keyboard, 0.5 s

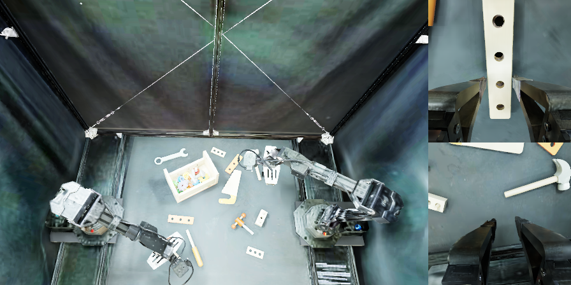R 253 1060 401, -11 99 9, 8 -8 99, 22. L -140 1201 108, 1 100 1, -70 1 -71, 29. Camera 1227, 4 89 45, 100 -4 0

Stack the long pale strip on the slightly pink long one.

R> a25 f6 s13 k1 j1 z37 L> f7 w1 z13
